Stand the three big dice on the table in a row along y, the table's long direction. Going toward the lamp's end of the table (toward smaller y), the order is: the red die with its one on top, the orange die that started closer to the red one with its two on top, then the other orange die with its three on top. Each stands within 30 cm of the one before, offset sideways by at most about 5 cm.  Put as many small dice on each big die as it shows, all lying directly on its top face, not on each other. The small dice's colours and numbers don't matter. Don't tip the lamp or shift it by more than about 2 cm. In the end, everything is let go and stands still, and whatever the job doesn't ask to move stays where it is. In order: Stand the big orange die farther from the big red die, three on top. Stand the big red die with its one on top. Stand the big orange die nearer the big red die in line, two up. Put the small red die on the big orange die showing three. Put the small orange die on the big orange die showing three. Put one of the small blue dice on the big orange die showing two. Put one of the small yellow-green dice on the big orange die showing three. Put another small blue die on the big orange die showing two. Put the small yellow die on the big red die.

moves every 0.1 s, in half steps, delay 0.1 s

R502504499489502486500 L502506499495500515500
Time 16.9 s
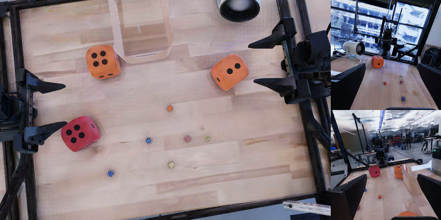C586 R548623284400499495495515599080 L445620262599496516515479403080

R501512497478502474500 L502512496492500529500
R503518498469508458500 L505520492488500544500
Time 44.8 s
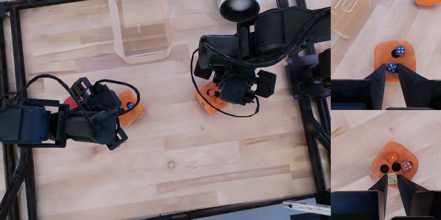C586 R539652275491597475405500531015 L468651263540587528557500418016

R499512498 L501512502
R500506500502500499514 L500506500500500500514
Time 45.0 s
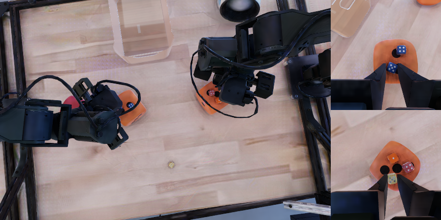C586 R539653275491596475405500531015 L468653263540587528558500418016

R500502500502500499508 L500504500501500502508
R498500501500500500506 L499502498500500500506
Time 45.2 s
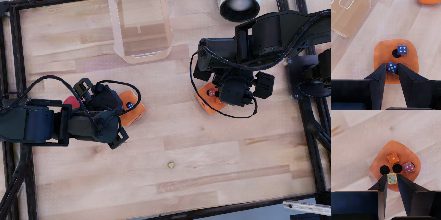C586 R539654274492597476405500531019 L468653263540587529558500418021

hold
hold
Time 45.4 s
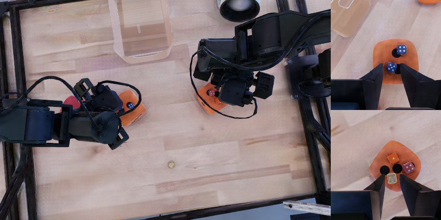C586 R539654275492597476405500531023 L468653263540587529558500418024

hold
R500480500 L499482498501502502500
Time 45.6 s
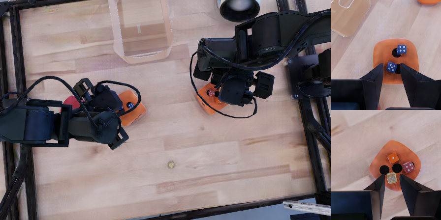C586 R539654275492597476405500531023 L468653263540587529558500418024

R504462502 L495464496
R536448508500500500515 L503458486500518504500
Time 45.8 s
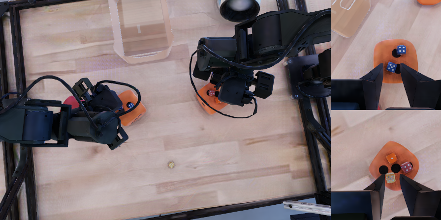C586 R539652275492597476405500531023 L467651263540587529557501418024

R570448512500500500515 L510464475498532508500
R574462512500500500521 L539476442499546513508
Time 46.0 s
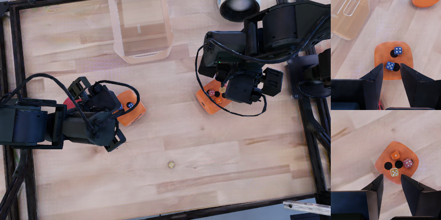C586 R543646276492597476405500531031 L468647262540588526552502414024

R562474508500500500513 L564484414498552515508
R531488504500500500507 L578502400498550515507
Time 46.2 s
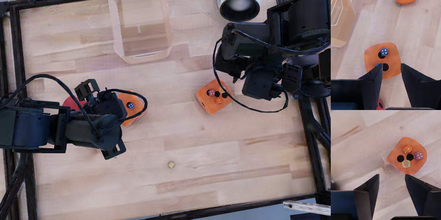C586 R550642277492597476405500531043 L472645255539590519537503407029

R511496502 L581514401499546513500
L581530403499544513500
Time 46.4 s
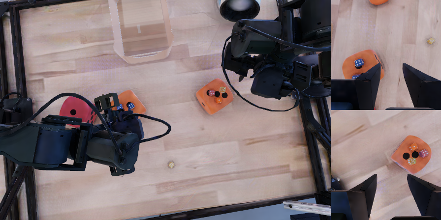C586 R553641277492597476405500531047 L480646245537592511520504402032

L582536405498544511500
L576552415499546513500
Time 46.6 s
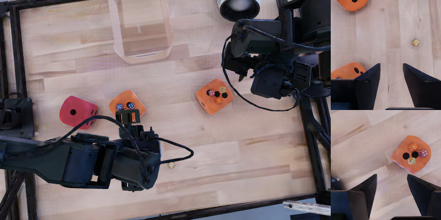C586 R553641277492597476405500531047 L489649236534594505505504400033

L570564420498548515500
L549562447499540513500
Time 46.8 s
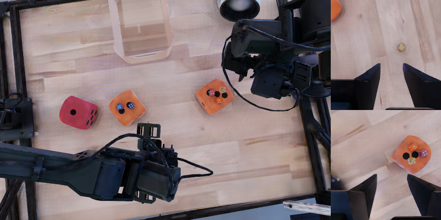C586 R553641277492597476405500531047 L496655227530595499489503401033

L528556470499534510500
L511532491499518506500
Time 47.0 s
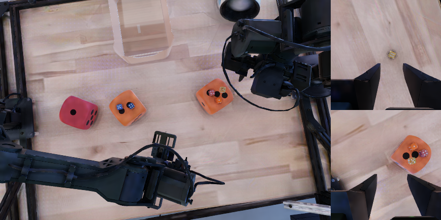C586 R553641277492597476405500531047 L500661223525597495475501403033

L505510497498506501500
hold
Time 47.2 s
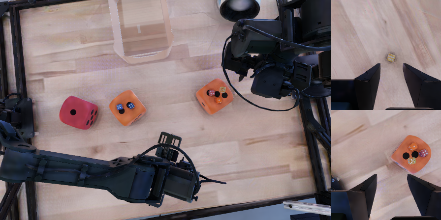C586 R553641277492597476405500531047 L501664222523597493469501405033

hold
hold
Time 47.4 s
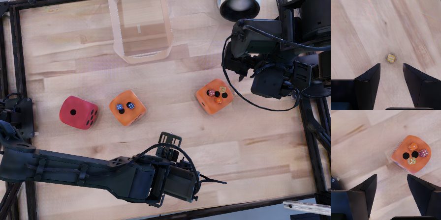C586 R553641277492597476405500531047 L501664222523597493470500405033

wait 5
L505520497500510500500
L510540494500522500500
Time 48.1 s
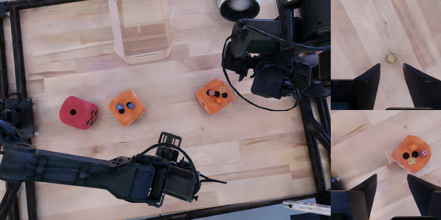C586 R553641277492597476405500531047 L501664222523597493470500405033

L510546496501520502500
L508538497501514502500
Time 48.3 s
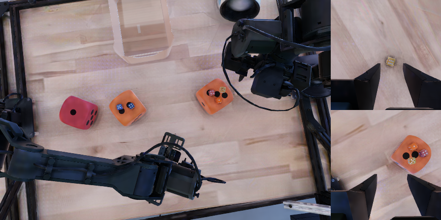C586 R553641277492597476405500531047 L502668221523597491464500407033

L506524498
L506516498
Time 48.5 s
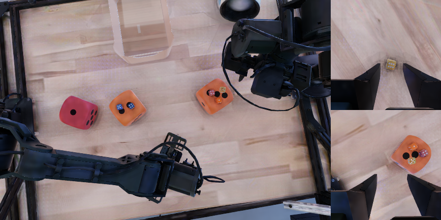C586 R553641277492597476405500531047 L503672221521597490459500409033

L502512499
L500510500
